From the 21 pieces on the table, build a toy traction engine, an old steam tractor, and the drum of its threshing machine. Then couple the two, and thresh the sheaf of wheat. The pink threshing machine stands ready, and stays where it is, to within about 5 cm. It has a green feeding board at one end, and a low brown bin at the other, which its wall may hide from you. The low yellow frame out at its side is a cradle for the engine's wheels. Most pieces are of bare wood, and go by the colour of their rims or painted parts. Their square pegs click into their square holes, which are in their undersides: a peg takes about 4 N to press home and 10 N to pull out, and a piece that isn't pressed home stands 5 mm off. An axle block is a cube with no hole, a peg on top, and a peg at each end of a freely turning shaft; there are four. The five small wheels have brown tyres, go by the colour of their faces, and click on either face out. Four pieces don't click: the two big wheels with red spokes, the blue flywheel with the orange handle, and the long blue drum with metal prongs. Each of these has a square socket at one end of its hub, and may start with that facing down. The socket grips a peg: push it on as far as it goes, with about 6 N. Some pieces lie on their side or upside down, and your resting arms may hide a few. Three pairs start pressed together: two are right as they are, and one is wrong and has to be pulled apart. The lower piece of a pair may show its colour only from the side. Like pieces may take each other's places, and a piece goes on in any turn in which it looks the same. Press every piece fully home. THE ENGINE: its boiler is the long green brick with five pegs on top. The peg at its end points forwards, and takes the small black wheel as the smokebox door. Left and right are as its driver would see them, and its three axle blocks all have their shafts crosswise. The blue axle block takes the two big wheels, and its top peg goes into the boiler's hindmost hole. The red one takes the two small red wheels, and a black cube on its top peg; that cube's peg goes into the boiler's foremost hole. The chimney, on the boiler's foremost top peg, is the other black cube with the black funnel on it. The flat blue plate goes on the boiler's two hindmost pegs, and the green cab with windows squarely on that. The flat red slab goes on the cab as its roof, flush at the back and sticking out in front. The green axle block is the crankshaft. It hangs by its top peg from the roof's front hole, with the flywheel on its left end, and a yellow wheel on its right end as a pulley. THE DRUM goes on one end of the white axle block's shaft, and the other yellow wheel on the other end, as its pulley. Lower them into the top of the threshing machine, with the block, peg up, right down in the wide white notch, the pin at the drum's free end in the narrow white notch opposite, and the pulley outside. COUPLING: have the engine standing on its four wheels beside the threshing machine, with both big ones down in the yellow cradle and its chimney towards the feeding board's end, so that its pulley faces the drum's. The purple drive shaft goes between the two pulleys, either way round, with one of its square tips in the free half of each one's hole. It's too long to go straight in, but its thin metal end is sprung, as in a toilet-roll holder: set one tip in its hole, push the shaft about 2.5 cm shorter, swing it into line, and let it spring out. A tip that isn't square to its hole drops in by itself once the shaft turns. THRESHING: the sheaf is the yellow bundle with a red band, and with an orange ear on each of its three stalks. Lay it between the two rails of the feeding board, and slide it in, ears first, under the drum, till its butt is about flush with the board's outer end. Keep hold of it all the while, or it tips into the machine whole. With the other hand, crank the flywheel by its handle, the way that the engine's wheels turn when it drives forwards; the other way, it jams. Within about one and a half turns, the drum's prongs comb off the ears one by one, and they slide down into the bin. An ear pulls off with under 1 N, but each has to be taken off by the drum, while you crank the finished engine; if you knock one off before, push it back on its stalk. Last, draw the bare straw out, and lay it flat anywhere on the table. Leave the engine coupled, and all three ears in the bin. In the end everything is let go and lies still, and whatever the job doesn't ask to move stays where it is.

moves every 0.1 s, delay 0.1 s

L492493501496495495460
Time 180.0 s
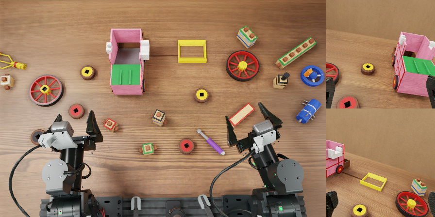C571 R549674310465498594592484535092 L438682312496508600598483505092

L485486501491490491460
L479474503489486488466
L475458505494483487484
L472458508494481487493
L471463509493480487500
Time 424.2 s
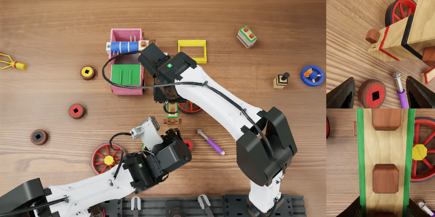C571 R505698329501598520600500499031 L505707302525570567573441534053

R521445505506498504490
R522448503506498504490
R514460503505498504490 L489501511499498504523
R505472504505498504490 L479502522498497509523
R500482503504498503490 L472501530497497512511
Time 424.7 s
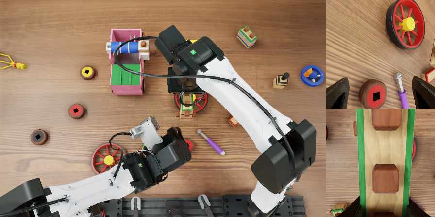C571 R513684329500598521600501499031 L503708303523571566574443536070

R499486502504499503490 L482497526498499509500
R500486503504499503490 L483493526498500508500
R500486503504499502490 L477494526497500510500
R500487503504500502490 L471494530496499511500
R500489503503500502490 L481494523498501508500
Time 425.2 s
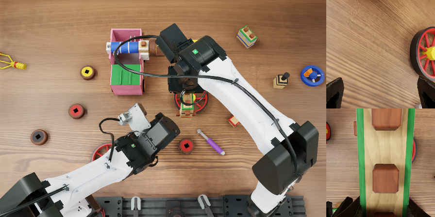C571 R513682329498597522600502500031 L490710312507578562579457544075

R501494501 L480494521497502507500
R501498501 L474495521495501508500
L467494525494500510500
L478494520497501507500
L477494518496502506500
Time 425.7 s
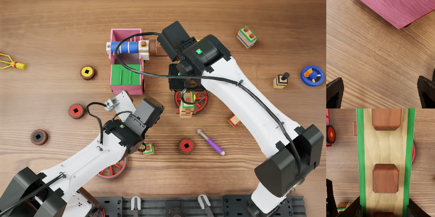C571 R513680330497597525600503500031 L477711319495583556582471550075

L471494516494501506500
L463494519493500507500
L476493516496502505500
L475494514495502504500
L469494512493502504500
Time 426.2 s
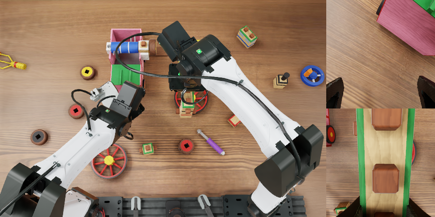C571 R513680330497597525600503500031 L465711323487587548583482554075

L460494513492500505500
L473494511495502503500
L473494509495503502500
L468494507493502502500
L460493507491501502500
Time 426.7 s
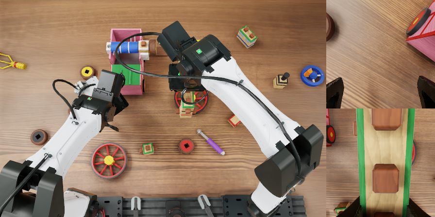C571 R513680330497597525600503500031 L451711325482591538582493557075

L472493507495502501500
L472493505495503500500
L468494501493502500500
L459494500492501500500
L472494503495502499500
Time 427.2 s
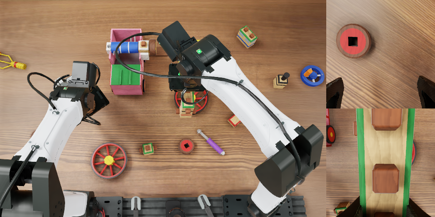C571 R513680330497597525600503500031 L436711323479594525580501560075

L472494500496503498500
L469493497495502497500
L460493493493501497500
L472494498496502498500
L473494496496503497500
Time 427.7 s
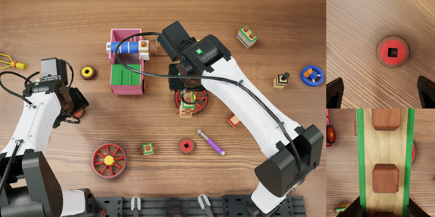C571 R513680330497597525600503500031 L422710319481597515579506561075

L469494491495502495500
L461494487495501495500
L472494494498502496500
L475495492498503495500
L474496488497503494500
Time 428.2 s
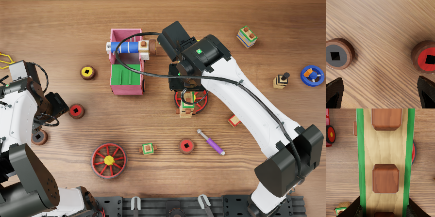C571 R513680330497597525600503500031 L410710313486599507578507562075

L469496484497501493500
L474496488499502494500
L480500493501503495500
L485503495501503496500
L488505496501502496500
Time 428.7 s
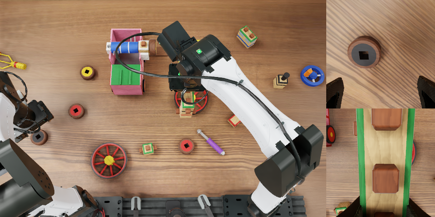C571 R513680330497597525600503500031 L401710306493600501578505563075

L490505496501501497500
L491505497501501497500
L492505497
L493506496
L493506496501500497500
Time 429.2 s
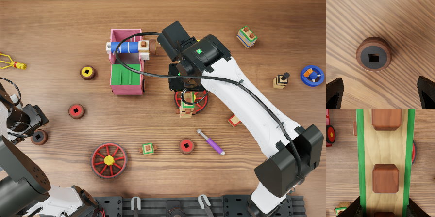C571 R513680330497597525600503500031 L397712304496600501578503562075

L494508494500500497500
L496507495500500497500
L499505497
L500504497
L500504498
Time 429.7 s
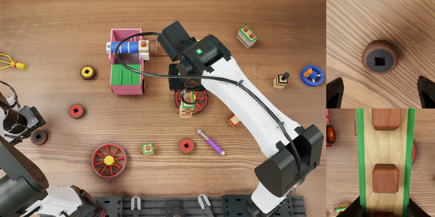C571 R513680330497597525600503500031 L395713303496600501579502562075

L500504498
L500504498
L500503498
L501502498
L501502499
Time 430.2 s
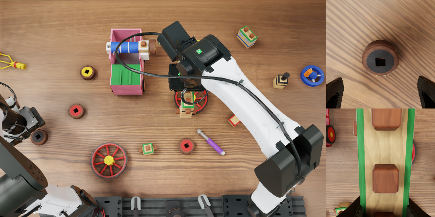C571 R513680330497597525600503500031 L395714303498600501578501562075

hold
hold
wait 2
L499509500
L499518501500498501500
L500517499
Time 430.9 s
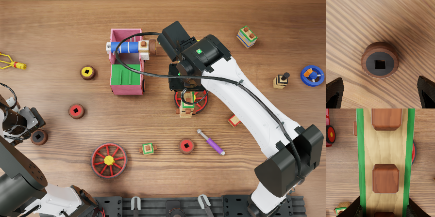C571 R513680330497597525600503500031 L395716303498600502579500562075

L501516497
L499514499499497500500
L500512499
L500511498
L500509499
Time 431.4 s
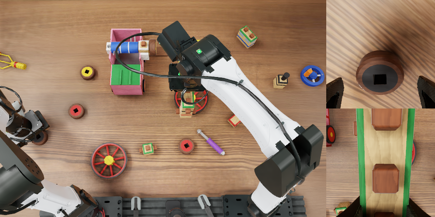C571 R513680330497597525600503500031 L395723303498600502578500562075

L500509499
L500508499
L500508499
L500508499
L500508499
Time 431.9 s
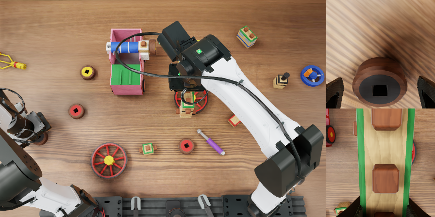C571 R513680330497597525600503500031 L395727303498600502578500562075

L500505499
L500502499
hold
hold
hold
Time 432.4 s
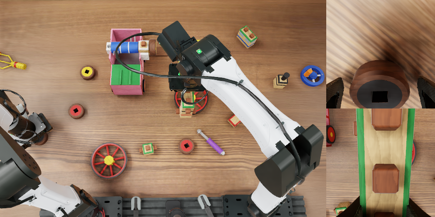C571 R513680330497597525600503500031 L396728303498600501578500563075

L499500500500499500460
L499500500500500500460
L499499500500500500460
L499500500500500500460
L499499500500500500460
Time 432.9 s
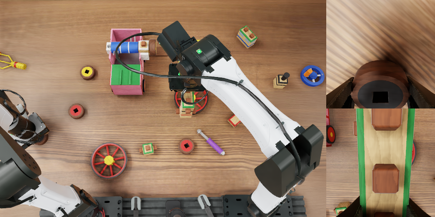C571 R513680330497597525600503500031 L396728303498600501577500564051

L499499500500500500460
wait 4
R498506492493503504490 L501490501
R497513485486506507490 L503481502
R496516480482508510490 L507472514
R493518479481508510490 L510463529505500504490
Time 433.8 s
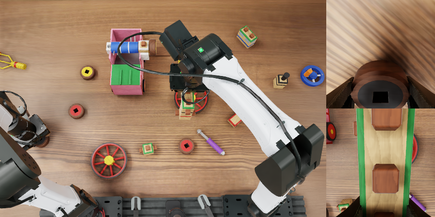C571 R513681328494598519600507497031 L397727300502600497577500564051

R491515480483508510490 L510462536508501506490
R490513481483507510490 L516463536508500505490
R491511481483508509490 L520465533507499504490
R492512481483508509490 L524465535507499504490
R492509485487506507490 L517471529508499503490
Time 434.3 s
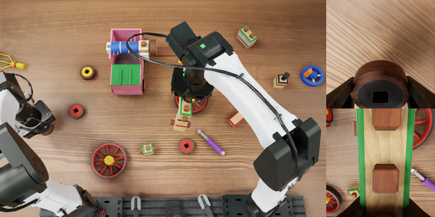C571 R512685323485599502598515486031 L405718310500600499578501563051

R492508485487506508490 L519471527508499503490
R492508484486507508490 L525469525507499502490
R492509483483508508490 L532465529508500502490
R492507486486507507490 L523469526509499502490
R491507486486507507490 L524470523509498502490
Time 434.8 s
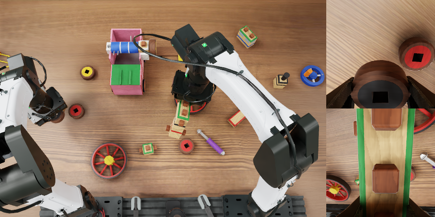C571 R510688318478597489595519475031 L414711318498600502579500561051

R491506484486507508490 L530469520508499501490
R491507483484508508490 L537466522508500500490
R492506486486507507490 L527470520508499500490
R491505487486507507490 L528470517508498500490
R491504486485508508490 L533470515508499499490
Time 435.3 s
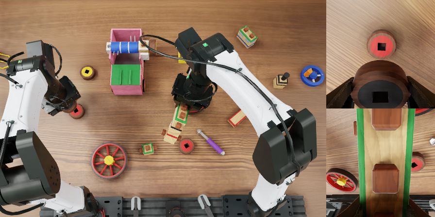C571 R509691315470593479591521465031 L425704323498600505579498561051

R491505484483509508490 L540466516509500499490
R492503487486508507490 L530470514509499499490
R491502487486508507490 L531470511508499499490
R490502487485508508490 L535469508507499498490
R489503487483509509490 L542466509508500498490
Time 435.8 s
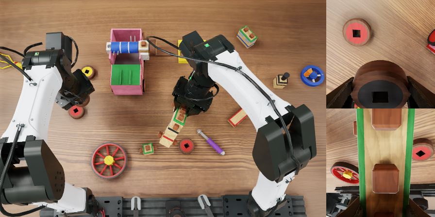C571 R508692312462588470586521454031 L438698326499600508580496561051

R490502489486508508490 L532470508508499498490
R490501489486508508490 L532470505508499497490
R490500489485509509490 L536469501508499497490
R489500490484510509490 L543466500508500496490
R490500492487508508490 L533470501508499496490
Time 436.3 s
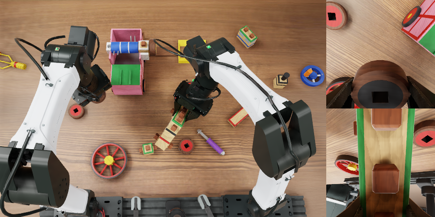C571 R507694308454580462580519443031 L451691326500599510580494559051

R489499492487508508490 L532471499507498496490
R489499492485509509490 L536471495506499496490
R489500492484511509490 L543467493507500495490
R490500494486509508490 L532471495507499495490
R490498494486509508490 L531471492507499495490
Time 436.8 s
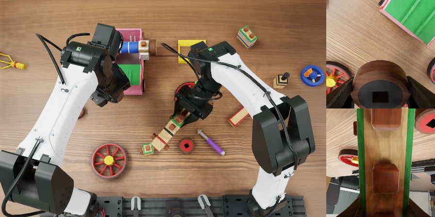C571 R505695306446572456573514433031 L465685324503599513581490558051

R490497494485510509490 L534470488506499495490
R490498493484511510490 L541468485506500494490
R491498495487509509490 L531471490507499494490
R490497495486509509490 L529472487506499494490
R490497496485510509490 L531472482505499494490
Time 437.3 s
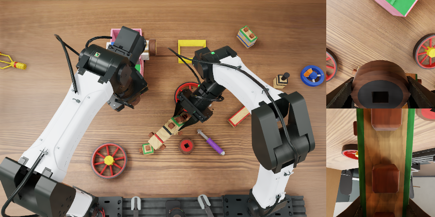C571 R504696304438563453566509425031 L477679320506599515581486557051

R491498495484511509490 L537469478505500493490
R492497497487509508490 L528472484505500494490
R492495498490507507490 L527473481505499493490
R492494500493505506490 L527475478504499493490
R493495500495504505490 L529474475504500493490
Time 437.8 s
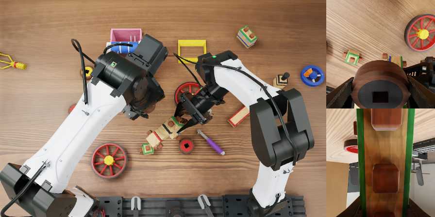C571 R504697303431554452559503420031 L488674312510598515581483556051

R494496500495503505490 L525474478504500493490
R494496500495503504490 L521481482503499493490
R496496500496502504490 L517488486503499494490
R497497499498502503490 L515491488503499494490
R498498499 L513494489503500495490
